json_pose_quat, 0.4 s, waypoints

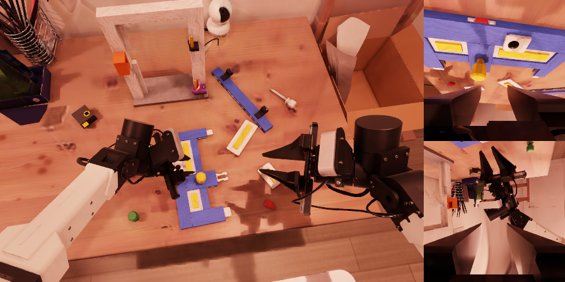R 303 -140 259, 35 85 -39, -92 40 4, 31. L 382 18 85, 10 -66 -75, 98 18 -2, 38. Camera 152 -4 752, 40 -7 -91, -16 -99 0
{"right": {"position": [0.303, -0.140, 0.259], "rotation": [0.452, -0.448, 0.704, 0.316], "gripper": 0.031}, "left": {"position": [0.382, 0.018, 0.085], "rotation": [0.267, 0.597, 0.719, -0.237], "gripper": 0.038}}

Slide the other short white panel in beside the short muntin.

{"right": {"position": [0.332, -0.182, 0.129], "rotation": [0.408, -0.303, 0.838, 0.200], "gripper": 0.030}, "left": {"position": [0.360, 0.004, 0.072], "rotation": [0.410, 0.565, 0.599, -0.391]}}
